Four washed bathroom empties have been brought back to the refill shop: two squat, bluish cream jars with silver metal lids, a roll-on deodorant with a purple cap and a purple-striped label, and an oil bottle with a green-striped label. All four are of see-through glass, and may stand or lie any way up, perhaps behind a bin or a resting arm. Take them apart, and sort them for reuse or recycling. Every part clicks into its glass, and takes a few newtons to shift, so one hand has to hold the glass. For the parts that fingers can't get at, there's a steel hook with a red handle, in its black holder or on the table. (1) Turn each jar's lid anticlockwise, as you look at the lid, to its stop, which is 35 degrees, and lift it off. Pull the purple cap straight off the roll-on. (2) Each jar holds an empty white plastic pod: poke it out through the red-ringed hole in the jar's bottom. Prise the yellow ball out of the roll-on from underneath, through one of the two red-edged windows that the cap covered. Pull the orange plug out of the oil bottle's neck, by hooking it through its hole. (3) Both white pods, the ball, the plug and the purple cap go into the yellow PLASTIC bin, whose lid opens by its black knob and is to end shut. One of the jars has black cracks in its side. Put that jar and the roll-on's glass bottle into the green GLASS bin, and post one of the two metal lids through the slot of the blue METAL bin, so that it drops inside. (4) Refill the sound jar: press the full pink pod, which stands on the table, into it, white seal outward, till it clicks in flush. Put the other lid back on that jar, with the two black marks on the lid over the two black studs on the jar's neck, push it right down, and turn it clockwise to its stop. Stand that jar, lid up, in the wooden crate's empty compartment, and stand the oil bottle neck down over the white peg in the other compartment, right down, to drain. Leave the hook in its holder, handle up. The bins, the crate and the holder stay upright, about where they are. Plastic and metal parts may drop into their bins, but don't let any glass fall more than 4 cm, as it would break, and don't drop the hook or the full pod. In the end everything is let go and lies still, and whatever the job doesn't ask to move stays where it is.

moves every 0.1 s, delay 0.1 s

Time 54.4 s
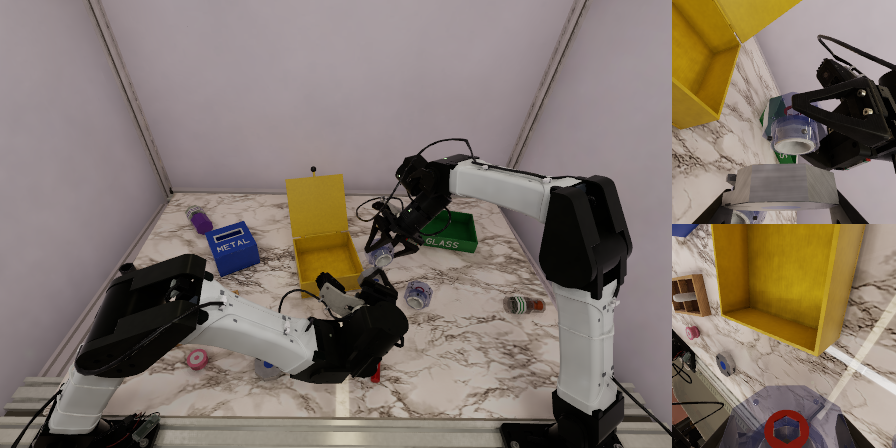C541 R526632374442580488577560522061 L516629357520520596539409511058

R519500478500512488490 L447490522492496513490
R523501470500513487490 L448489521492497513490
R515498481502510490490 L461490515494498509490
R513501482502510490490 L461491515494498509490
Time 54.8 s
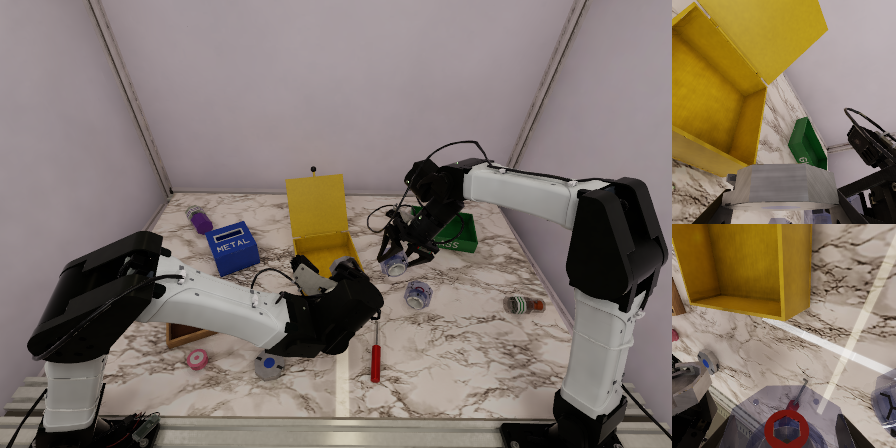C541 R533632366450586491585551514061 L504628363514527595549414518058

R515506480502511489490 L460493516494498511490
R522513470500512487490 L452494519493498514490
R516508477500510490490 L459491517495498510490
R515505480502510490490 L459489518496498510490
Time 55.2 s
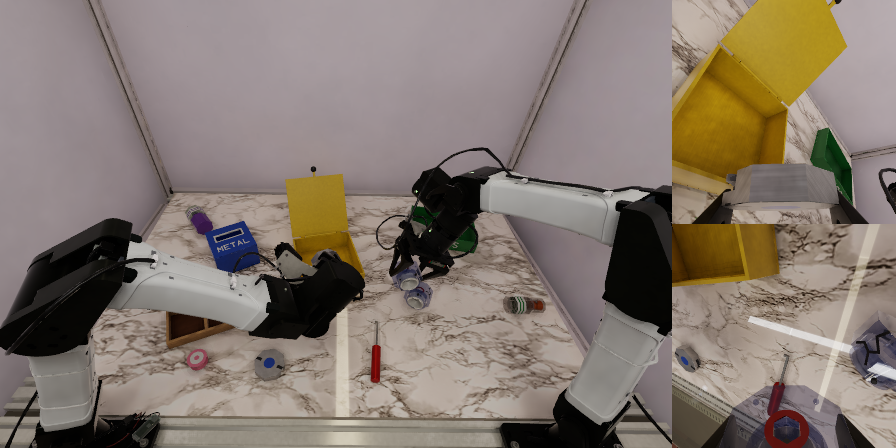C541 R540633356458591493590542508061 L493628368508534594558422524058

R516507480502511489490 L460491517495498511490
R522514470500512486490 L454494519494498514490
R517511476500511488490 L461493516495498511490
R518511478501511488490 L459493516495498511490
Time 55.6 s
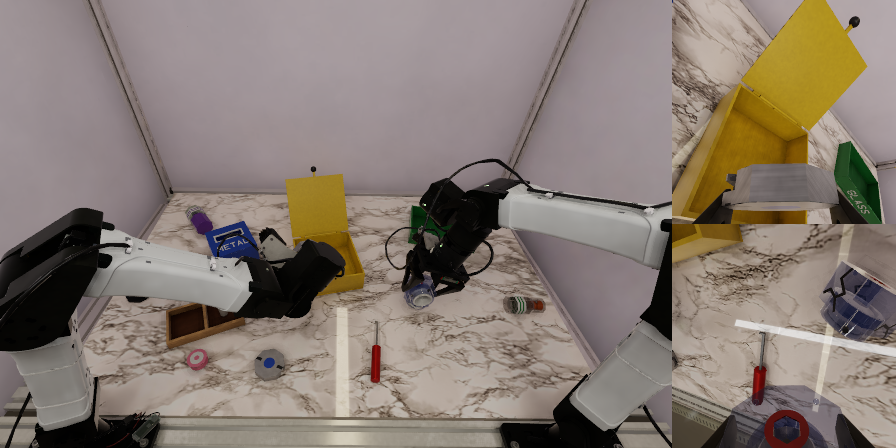C541 R545635347467594497594534502061 L483627374502540592566430529058

R520514477500512487490 L459493517495499512490
R525520470499513485490 L454494520494498514490
R519515478500511487490 L461493516496498511490
R519516480500512487490 L462493516496498511490
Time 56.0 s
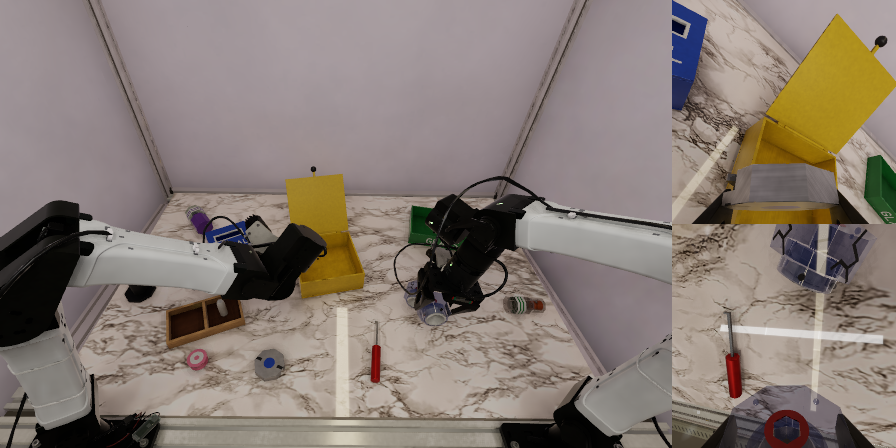C541 R551638338476597499597523493061 L472627381495545589573441534058

R520520481500513486490 L461494516495499512490
R524526475499514483490 L455494520494498513490
R519521482499511486490 L461493516496498510490
R514521490500511487490 L462493516496498511490
